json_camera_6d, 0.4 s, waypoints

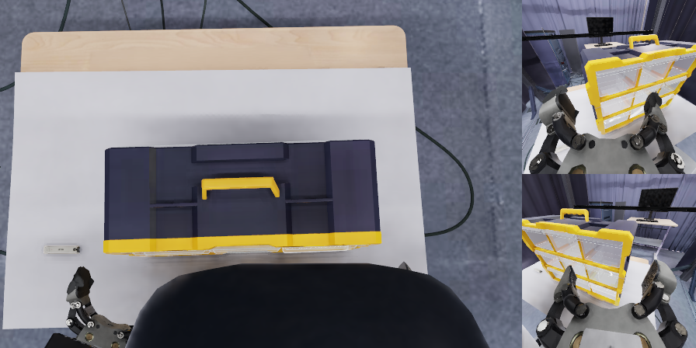R 147 149 844, -38 -92 6, 93 -38 3, 120. L -193 155 843, 33 -94 6, 94 33 -3, 120. Camera 1128, 0 -16 -99
{"right": {"position": [0.147, 0.149, 0.844], "rotation": [0.003, -0.070, -0.998, 0.926, -0.376, 0.029], "gripper": 0.120}, "left": {"position": [-0.193, 0.155, 0.843], "rotation": [-0.007, -0.062, -0.998, 0.942, 0.333, -0.028], "gripper": 0.120}}

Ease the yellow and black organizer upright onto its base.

{"right": {"position": [0.148, 0.154, 0.843], "rotation": [-0.002, -0.073, -0.997, 0.928, -0.373, 0.025], "gripper": 0.120}, "left": {"position": [-0.194, 0.159, 0.841], "rotation": [-0.002, -0.066, -0.998, 0.944, 0.330, -0.024], "gripper": 0.120}}
